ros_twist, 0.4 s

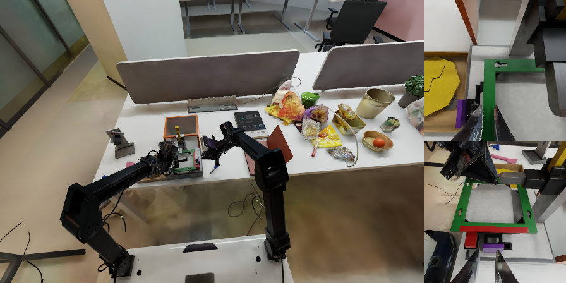R 409 -42 126, -3 84 -55, 100 3 0, 14. L 408 116 111, 63 1 -77, 4 -100 2, 14. Camera -89 -68 831, 64 -3 -77, -9 -100 -3

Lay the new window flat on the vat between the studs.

right_twist: {linear: {x: 0.000, y: 0.000, z: 0.001}, angular: {x: 0.00, y: 0.00, z: 0.00}}
right_gripper: {position: 0.014}
left_twist: {linear: {x: -0.005, y: -0.003, z: -0.008}, angular: {x: 0.03, y: 0.00, z: 0.02}}
left_gripper: {position: 0.000}
